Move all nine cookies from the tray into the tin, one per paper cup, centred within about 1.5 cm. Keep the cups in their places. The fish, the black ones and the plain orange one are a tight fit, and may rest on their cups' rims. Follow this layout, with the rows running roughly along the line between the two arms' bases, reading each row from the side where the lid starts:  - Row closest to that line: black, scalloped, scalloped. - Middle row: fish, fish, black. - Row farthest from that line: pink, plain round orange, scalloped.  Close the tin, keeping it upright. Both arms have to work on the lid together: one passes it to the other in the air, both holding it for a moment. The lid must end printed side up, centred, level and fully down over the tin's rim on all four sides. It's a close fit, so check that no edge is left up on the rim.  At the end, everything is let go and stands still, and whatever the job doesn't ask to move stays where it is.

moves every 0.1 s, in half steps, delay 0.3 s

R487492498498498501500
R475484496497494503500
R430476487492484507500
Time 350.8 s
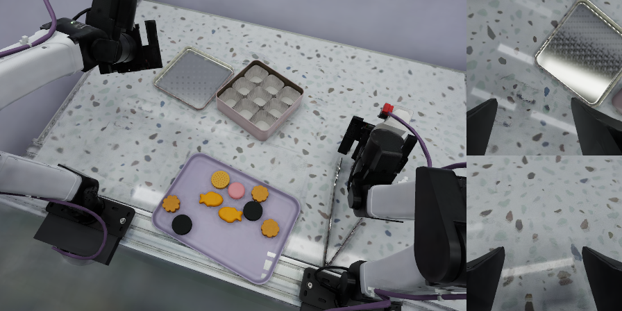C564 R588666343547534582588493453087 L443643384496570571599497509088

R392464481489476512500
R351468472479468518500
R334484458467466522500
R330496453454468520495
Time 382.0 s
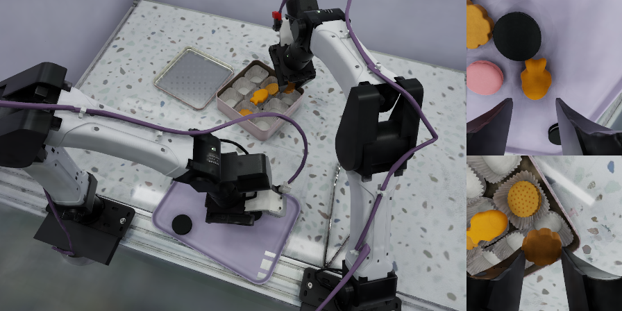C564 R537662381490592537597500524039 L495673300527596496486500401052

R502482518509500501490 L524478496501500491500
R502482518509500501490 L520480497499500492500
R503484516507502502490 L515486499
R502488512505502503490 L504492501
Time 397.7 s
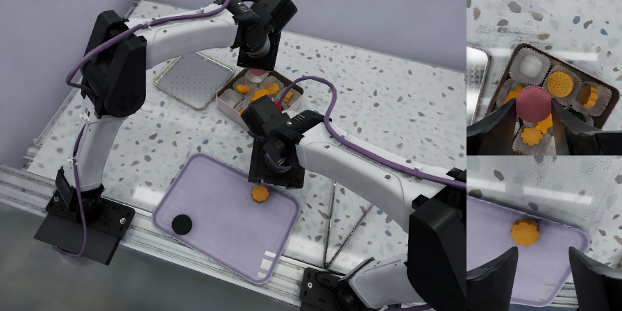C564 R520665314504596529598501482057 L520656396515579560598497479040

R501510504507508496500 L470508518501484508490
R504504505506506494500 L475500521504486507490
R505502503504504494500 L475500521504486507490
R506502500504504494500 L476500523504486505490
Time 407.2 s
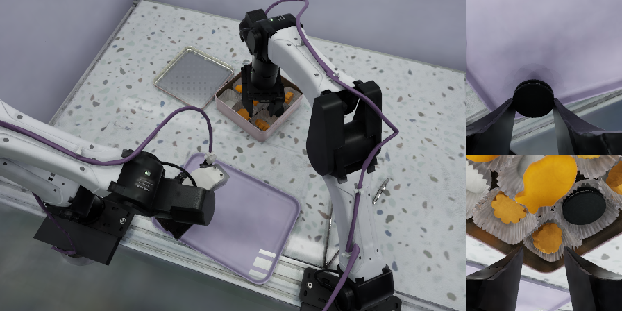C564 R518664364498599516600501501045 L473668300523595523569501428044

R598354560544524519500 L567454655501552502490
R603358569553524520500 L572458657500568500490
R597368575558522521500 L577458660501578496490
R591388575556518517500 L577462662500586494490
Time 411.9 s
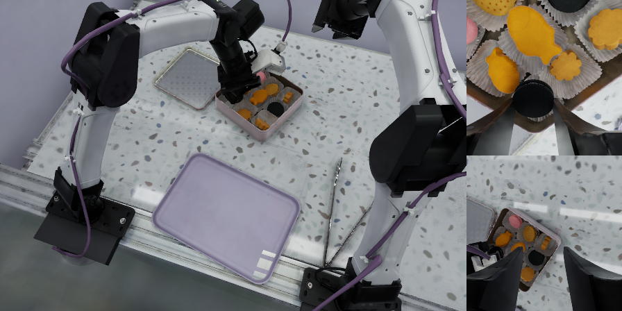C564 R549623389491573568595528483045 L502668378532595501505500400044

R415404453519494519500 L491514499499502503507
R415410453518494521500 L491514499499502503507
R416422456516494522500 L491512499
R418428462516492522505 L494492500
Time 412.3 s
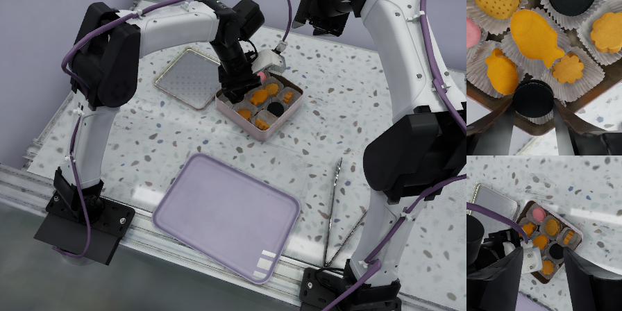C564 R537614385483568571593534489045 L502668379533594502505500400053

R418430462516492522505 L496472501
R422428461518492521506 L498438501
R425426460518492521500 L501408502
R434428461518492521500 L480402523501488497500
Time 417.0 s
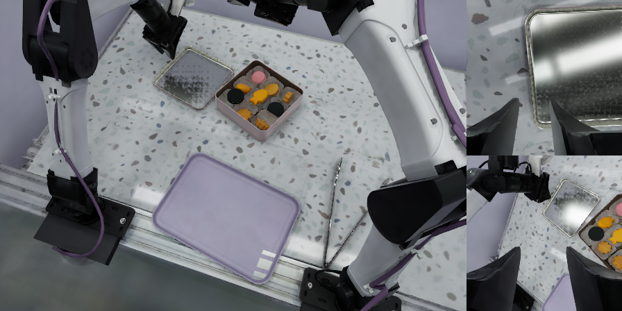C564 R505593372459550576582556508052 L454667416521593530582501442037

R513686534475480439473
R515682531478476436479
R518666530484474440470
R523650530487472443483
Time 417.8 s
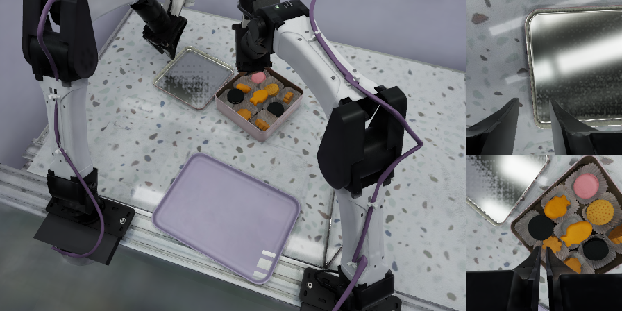C564 R508652381484585551599511513000 L454667416521593530582501442037

R506520511506492492500
R503512509504494494500
R503506508505496496500
R502506506
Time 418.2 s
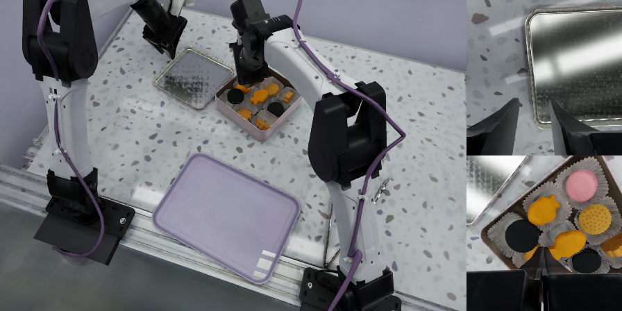C564 R510660382489587549598503518000 L454667416521593530582501442037

R501506504
R501504502
hold
hold
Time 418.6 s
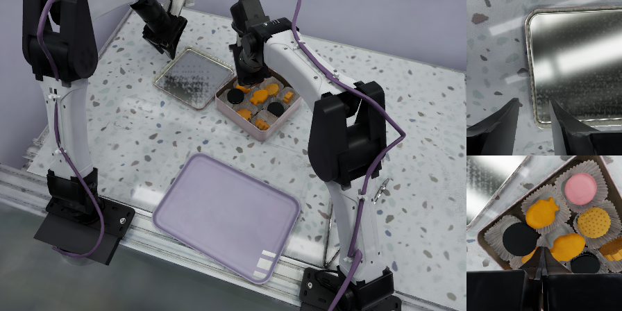C564 R510660383489586550598502519000 L454667416521593530582501442037

hold
R500494500
R500494500
R500496500
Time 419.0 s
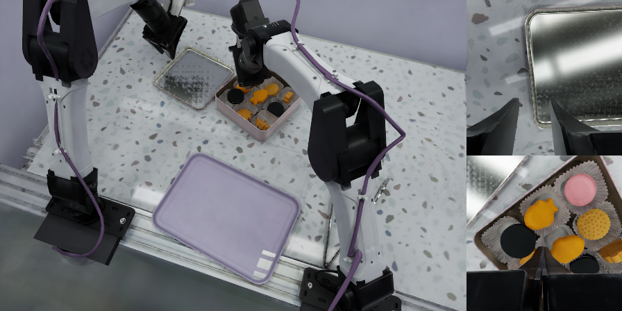C564 R510661383489586550598501520000 L454667416521593530582501442037

R500496500
R500496500
R500496500
R500496500
R500496500
R500496500
R500496500
R500496500
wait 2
R500496500
hold
R500496500
R499506498
R499516498
R499528498
R499538498
R498536501
R497532505
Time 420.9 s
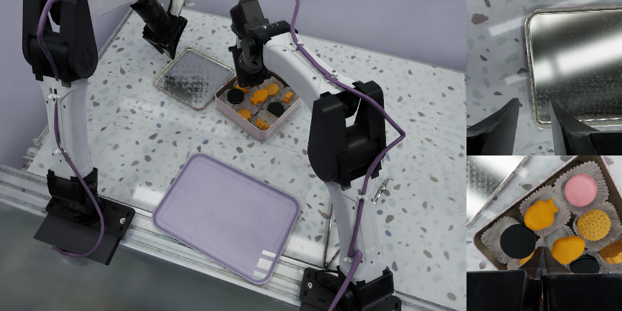C564 R510663382490586550598500520000 L454667416521593530581501442037

R496524508
R496520508
R496516506
R495514504
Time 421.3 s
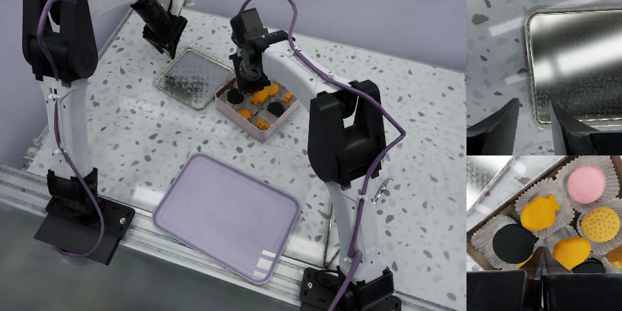C564 R510667382490587549598500520000 L454667416521593530581501442037

R491512503
R488510502
R481512500
R477512499
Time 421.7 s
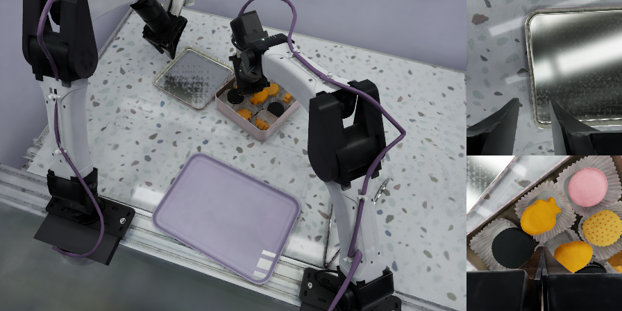C564 R510668382489586550598500520000 L454667416521593530581501442037

R475512500
R475512502
R482512504
R490512508
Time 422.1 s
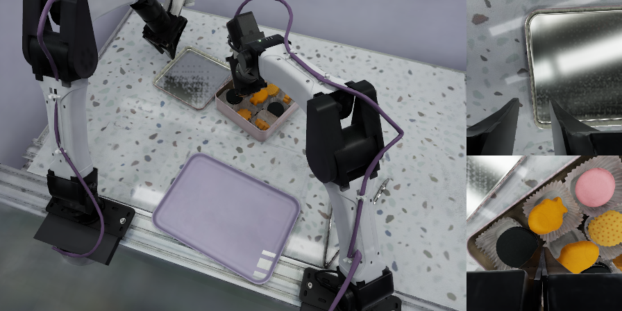C564 R507668381489586550598500522000 L454667416521593530581501442037

R501506508
R505500509
R507484508
R511470507
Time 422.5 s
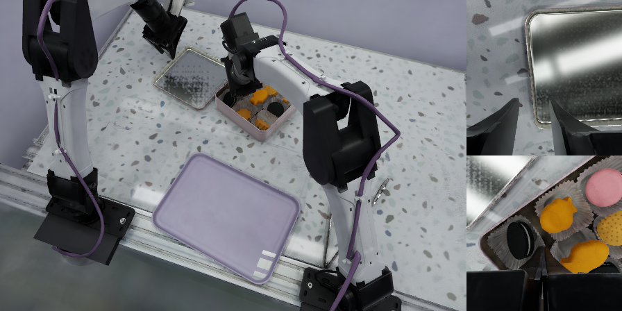C564 R505667381488585551598500522000 L454667416521593530581501442037

R511460507
R510456505
R511466501496504499500
R512480498494504500500
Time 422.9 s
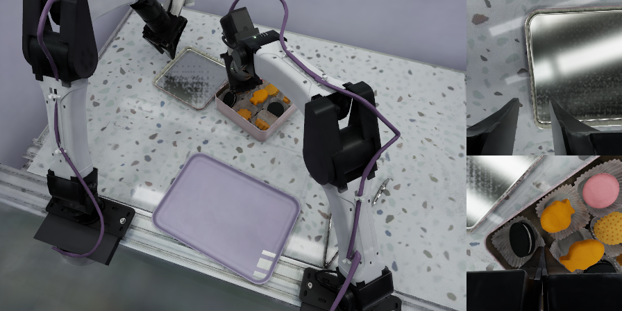C564 R505663382488585552598500522000 L454667416521593530581501442037

R513498496493504498500
R514506497493504498500
R511508501496504499500
R510508505
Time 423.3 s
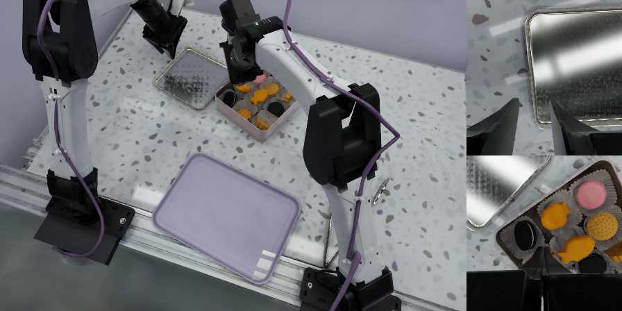C564 R505657382488585552598500522000 L454667416521593530581501442037

R508508506
R508508506
R506508504
R504508505
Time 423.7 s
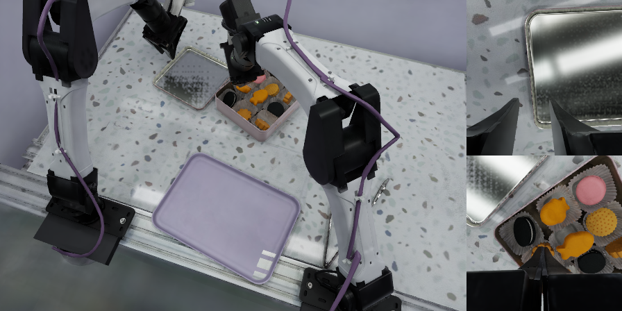C564 R505657381488585551598500522000 L454667416521593530581501442037

R505510503
R505510503
R504506501
R504502501
hold
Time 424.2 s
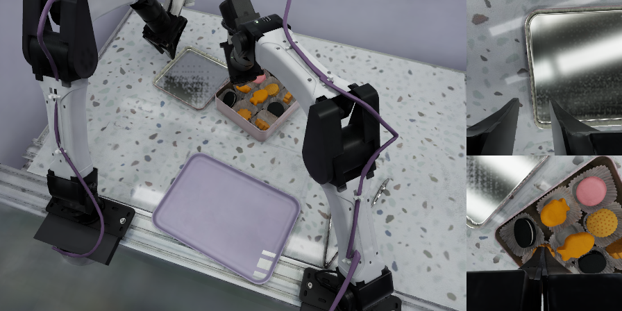C564 R505657382488586550598501521000 L454667416521593530581501442037

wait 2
R500494500 L497514511500494500500
R500490500 L495530523500486500500
R498478501501502504500 L494542521500488500500
R498464501504502505500 L494552515498488501500
R496448499506504511500 L492552507499490503500
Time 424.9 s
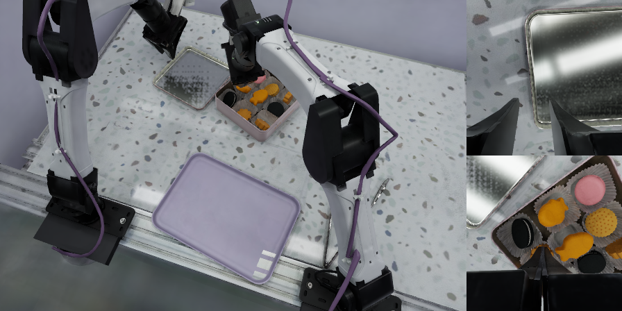C564 R506658382489586550598501521000 L455667417521593531582501442037

R497432497507506515500 L491552503499492503500
R496406493511508521500 L489556497497492503500
R492378490515510527500 L487562492495492504500
R491350486522510533514 L486562490495492504500
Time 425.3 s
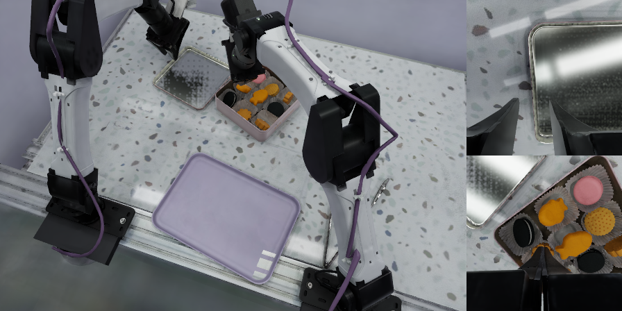C564 R506656382489586550598502519000 L456672420521592532583500444037

R490336482523510537507 L486558490495494504500
R490338478522510541512 L487548492497494503500
R491352473520510540500 L485542492497494503500
R492368471516510541517 L485536492495494504464
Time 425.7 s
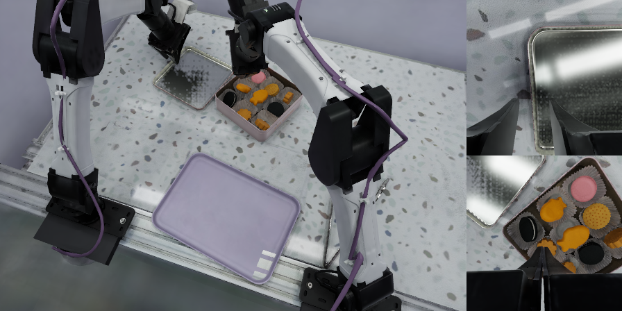C564 R506643381484581556599511513011 L456677419521592532583500444037

R491376467516510541512 L484530491495494504464
R489378468516508541520 L484528491495494504477
R490374470520506540513 L484524489493494504500
R489370474522504539519 L484518489494494506500
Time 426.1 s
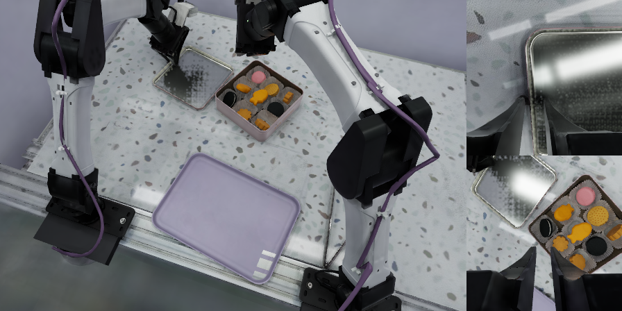C564 R506625379476573564596526507024 L456678420522592533583500444002

R491372473523502539511 L484512489493494504500
R491382473522502535513 L484500489493494504499
R491390473522500533506 L484488489494494506499
R492402475520498527505 L484452489493494504499
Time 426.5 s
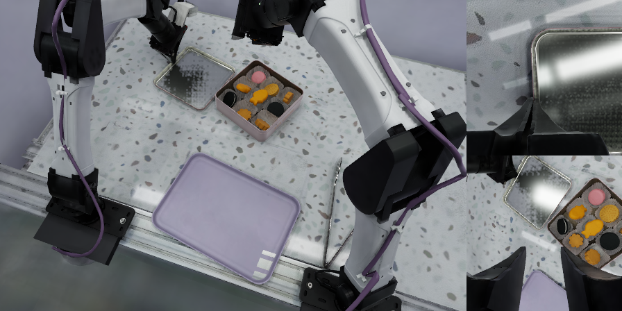C564 R506611376468565569591540504046 L456678420522592533583500444002

R492412475519496525500 L485418492497494503499
R493424479517496520500 L505382496503484482499
R493432479516496518500 L521358495508474461499
R492440482513496515500 L543346483509468438499
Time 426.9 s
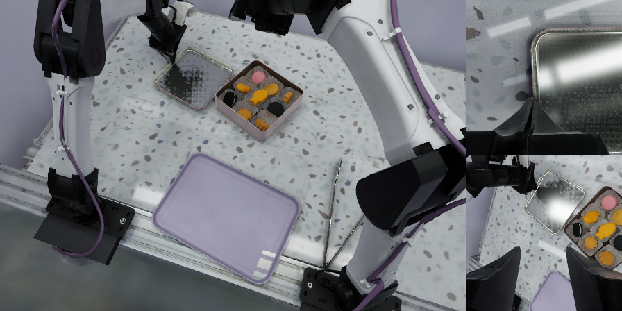C564 R506600373463556574586550505052 L456675419521593530583500444002

R494446483513496515500 L559336482511464418499
R495454485512494511500 L574342469507470407499
R496454487514494510500 L587350463504476399499
R496458487513494508500 L590354459503486402499
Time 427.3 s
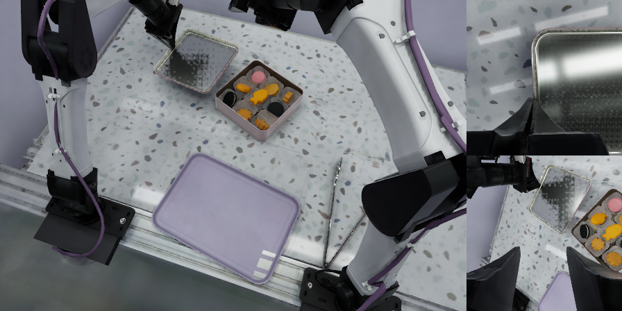C564 R506596372462553575584554505052 L460657419535586538587485453002

R494458487513494508500 L588350460504494406499
R494460487513494506500 L573356465508502417499
R494462487511494507500 L557366468510506429499
R496464489510496505500 L540394474510508448499
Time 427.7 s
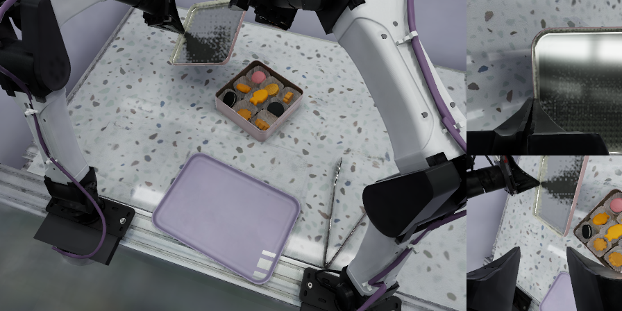C564 R506595372461552576583555505052 L471640413562565543578450463002

R497474491508496504500 L527418478508506461499
R497490497 L514444485506504475499
R496506501 L506462485503502484499
R497514503 L503470489503502489499
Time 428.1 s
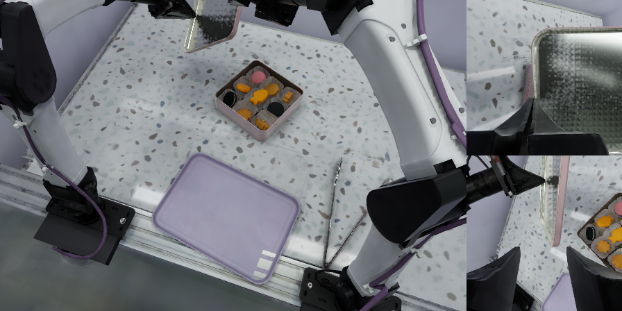C564 R506590371458547578582557509052 L478626410577545544562433459002

R499514503 L501474489503502491499
R499512504 L499474490504500492499
R499512503 L497476491506500492499
R499510503 L497478492504500494499
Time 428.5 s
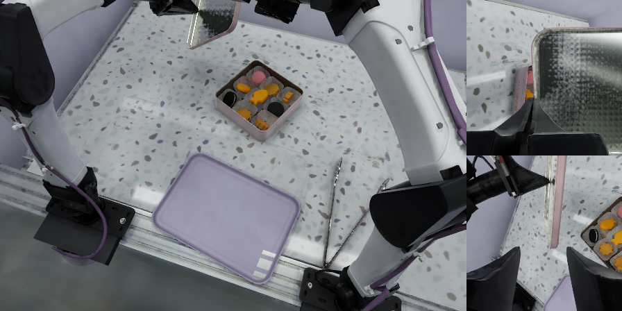C564 R506589370457546578581558511052 L479624410580542543559430459002

R499512504 L498482494505500496499
R499510503 L498490501
R499510503
R499510503 L498506501
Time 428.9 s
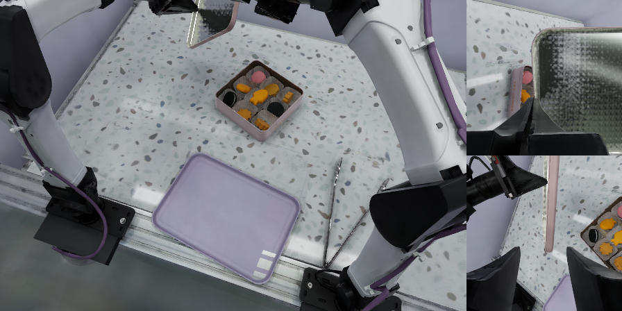C564 R506589370457546578581558511052 L479621408581539544557429458002

R499510503 L498508501
R499508503 L500508500
L500506500
L500506500
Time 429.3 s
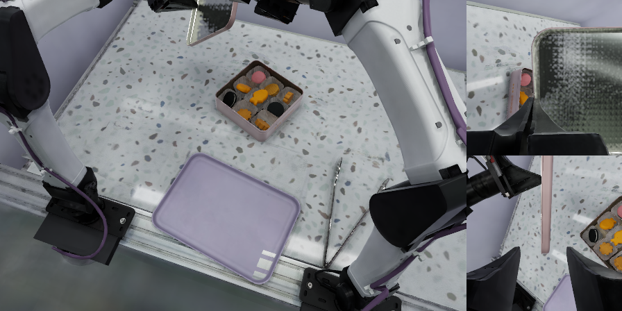C564 R505590371457547577581557510052 L479621408581538544557430457002

L500506500
L500504500
R502496499
R502496499
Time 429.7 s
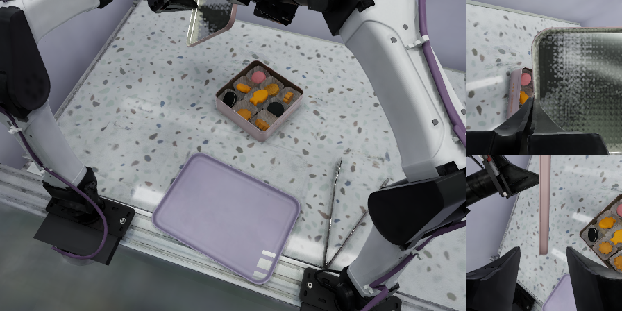C564 R505591371457548577581557510052 L479621408581538544557429457002

R502496499
R500494500
R500496500
R500496500
R502494499
R502494499
R494504506
R487514511
R477526525
R471538539
R464546550
R461548553503502501500
R467530545
R474504536508502504500
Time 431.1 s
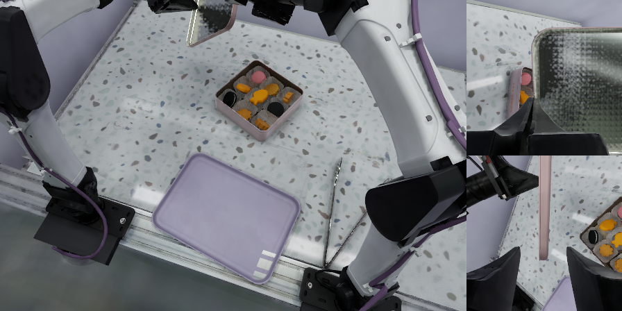C564 R503595374457548577582557510052 L479621408581538544557429457002

R482488523508502506500
R487484517508502504500
R489486510506502504460
R490488508506502504460
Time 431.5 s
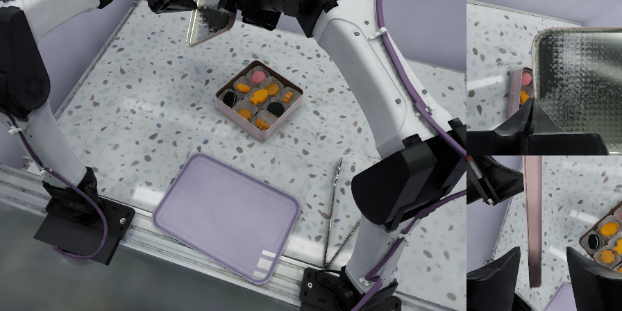C564 R500601379458550576582556509052 L479621408581539544557430458002

R490490508505502503460
R489494506503502503487
R490494508503502503489
R492494507503502503489
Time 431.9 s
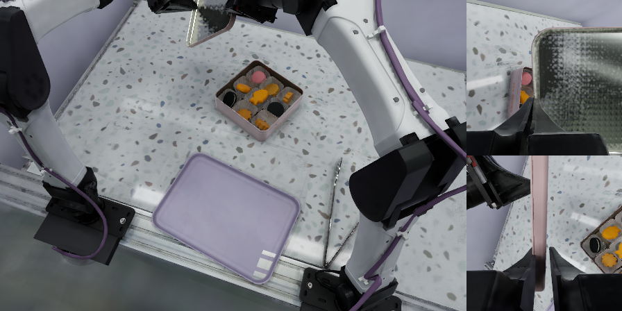C564 R500600380458549576582556510013 L479621408581539544557430458002

R492494507503500503489
R493494504
R495494504
R497494503
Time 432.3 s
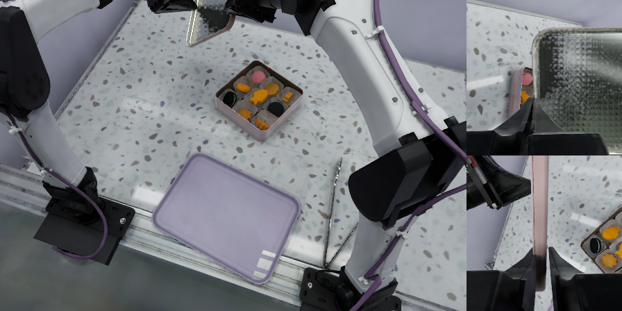C564 R500600380458549577582556509013 L478621409580539545558430458002

R499494503
R498494501
R498494501
R498494501
R498494501
R498494501
R499494503
R499494503
R499494503
R501494502
R501496502
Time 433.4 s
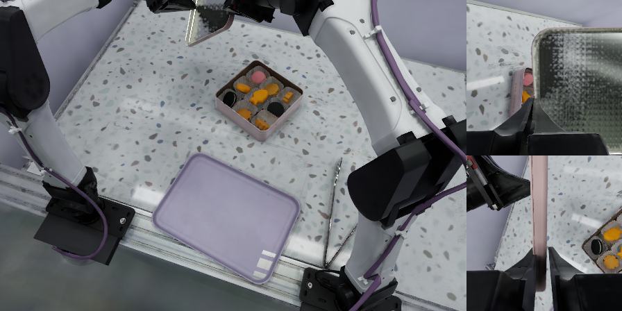C564 R499599381458548577582557509012 L478621409580539545558430458002

R501496502
R501496502
R501496502
R501496502
R500496500
R500496500
R500496500
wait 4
L502500499499502498523
L502500499499502498523
L500502500499500498519
R498504494 L499502503
R498506494 L497504505
R498506494 L497504505
R498506494 L497504505
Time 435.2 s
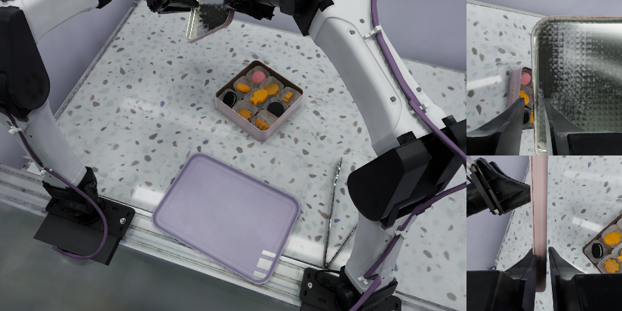C564 R499598382459546579582557510013 L478621408581538544556429458024

R498506494 L497504503
R498506494 L495502504
R498506494 L486496503
R498506494 L475490500
R500504494 L459478497
R498506494 L449466492
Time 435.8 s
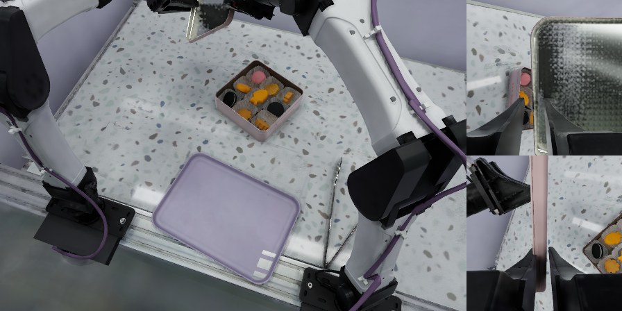C564 R499598382459546579582557510013 L478621408581538544556429458024

R501506496 L438456491
R506506498 L437444489
R509510501499506496490 L452444489508502504500
R511510501498506494490 L465454491508502504500
R511518501501506489490 L473472494507498508500
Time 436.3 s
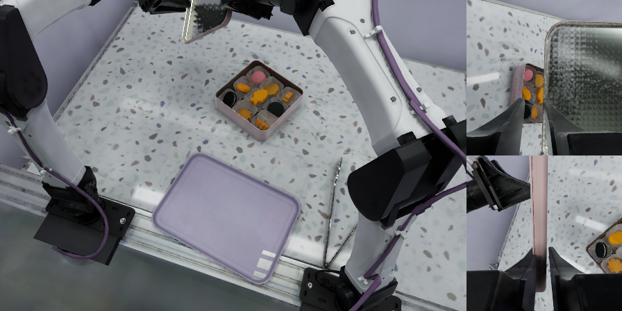C564 R498598381455545577580559512013 L472620409581539544556427461024

R508522499503504484490 L474486498506496511500
R507538496511500465490 L467496509508490518500
R506550494519498449490 L461502522510484524500
R509556489529496429490 L452510533513478532500
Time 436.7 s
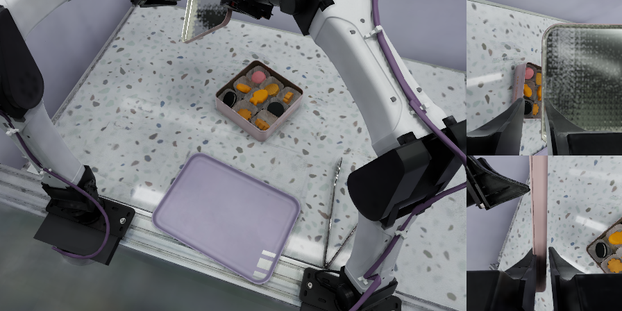C564 R498598381456545578581558512013 L469617408581540543557428460024

R516542486540494417490 L448520539513474538500
R528516484548492410490 L444528542513474544500
R538496487553492406490 L443534542512474549500
R545484489555494406490 L443538542513474552500
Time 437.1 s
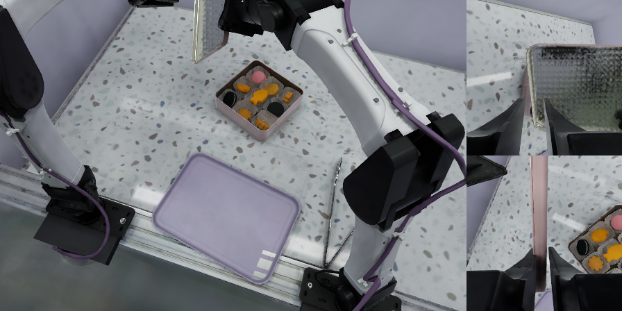C564 R495613379466554577593533518013 L466619411574546549566436461024

R547488489552496403490 L442544541510474556500
R547496484547498400490 L445550537508476556500
R548502480542500399490 L442546536506478557500
R550508473535502397490 L440542535506480555500
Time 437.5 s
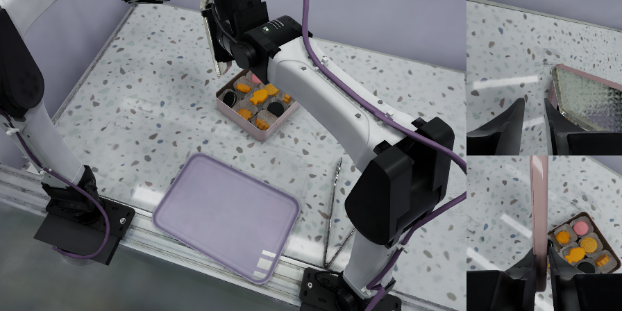C564 R496619375481551584595486529013 L459623416558555560581453466024

R554510467531504397490 L439538531505482553500
R554510461527506398490 L444534527503484547500
R556516454523506398490 L446530522503484546500
R557520449518508401490 L451526518503486539500
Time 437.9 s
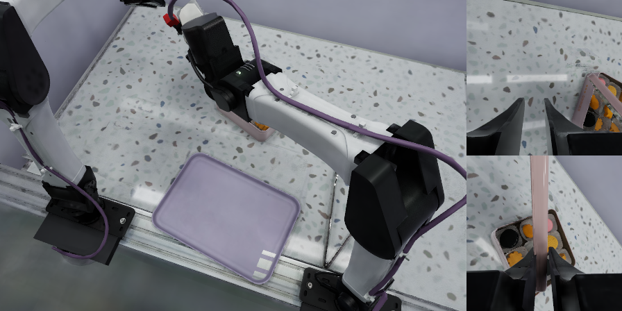C564 R498628370498545589574440531013 L454629420540564565592473471024

R556526447513510405490 L454520515501488535500
R552522453509512419490 L458516514500490532500
R547526457506512429490 L462514513499490528500
R542526467502512444490 L469512508499492523500
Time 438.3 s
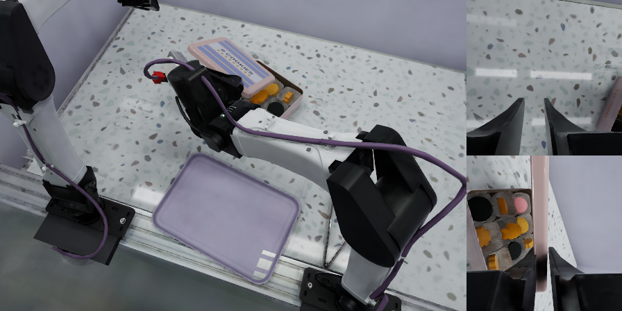C564 R502635362513536592538412529013 L449633423526569568596488475024

R537528473502512457490 L474508504500494519500
R532520481501512470490 L480504503501496515500
R527512485502510480490 L482502502500496513500
R523508486501510485490 L484502501499496511500
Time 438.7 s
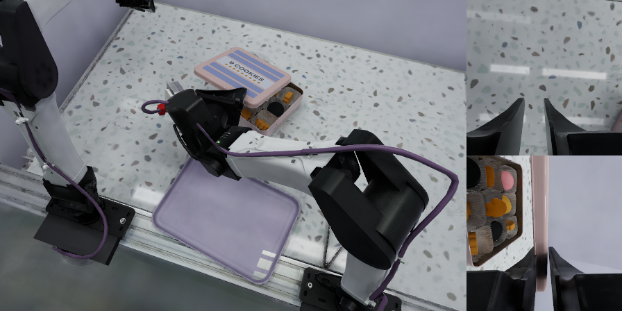C564 R505638358522529593514405527013 L447635424519571568597495478024

R523510486500508487490 L485502501499496511500
R523512486500508487490 L487502500499496509500
R523514486500508487490 L490502501499498509500
R519512487498508488490 L492502501
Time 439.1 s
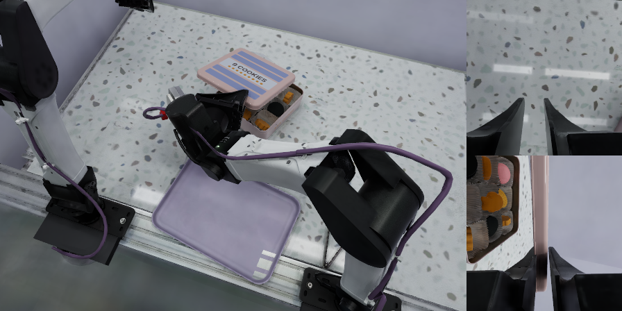C564 R505638358524527593511404525013 L446635424518571568598497478024

R512506492499506492490 L494500502
R505502496
R504502499
R502504499
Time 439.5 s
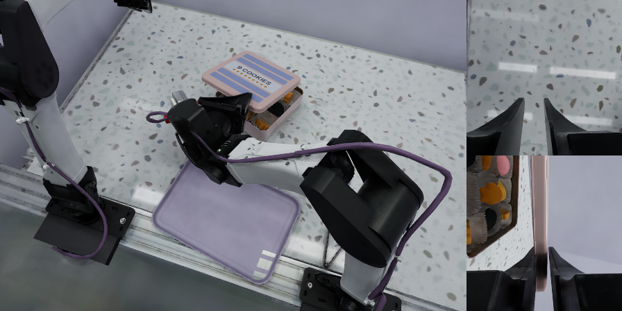C564 R508639356528526592507403525013 L445635424514572568598501479024

R500504500
R500504500
R500504500
hold
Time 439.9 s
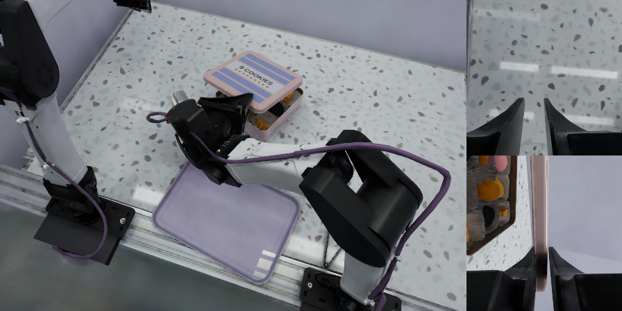C564 R508639356529526592507403525012 L445635424514572568598501479024

hold
R505504509
R511506520
R518512534
R523518545501496502490
R530528558502496506490
R529536562503496508490
R518530553503494508490
R508524544503492509490
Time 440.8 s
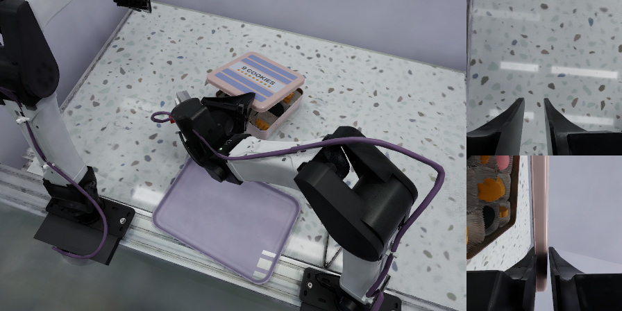C564 R511643360531526591504404526012 L445635424514572568598501479024

R500516532505492509490
R498516526506494511490
R500522519505494509490
R503526516505496509490
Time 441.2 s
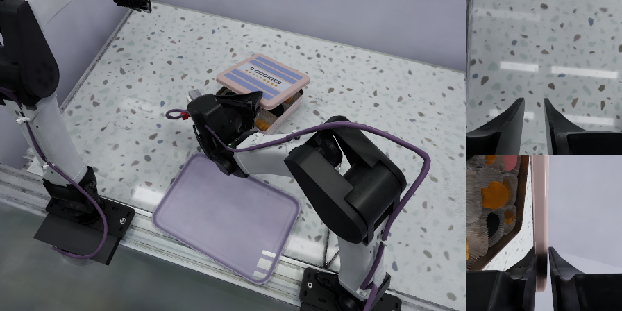C564 R514649365531527591503404528012 L445635424514572568598501479024

R504522511504496507490
R503516509505496509490
R506506504505496509490
R511504501504496507490
